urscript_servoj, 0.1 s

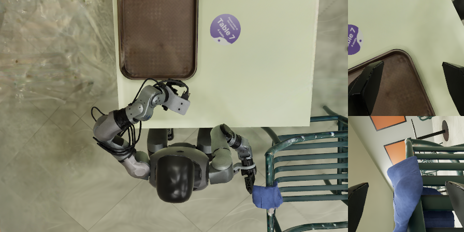R joints -45 2 -142 13 108 -26 50, -185 -313 45, -97 -23 6, 2 -30 -95, 81. L joints -121 59 -78 -6 -51 37 -72, 251 10 254, -10 -49 -87, -91 40 -12, 65. Camera 439 -4 1361, -23 3 -97, 2 -100 -3
servoj([-0.7799, 0.0322, -2.4766, 0.2184, 1.8793, -0.4612, 0.8669]) # right
rq_move(2) # right
servoj([-2.1178, 1.0256, -1.3672, -0.1124, -0.8967, 0.6485, -1.2536]) # left
rq_move(52) # left

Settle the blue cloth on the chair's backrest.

servoj([-0.8464, 0.0694, -2.4919, 0.1579, 1.8815, -0.4627, 0.8848]) # right
rq_move(1) # right
rq_move(49) # left
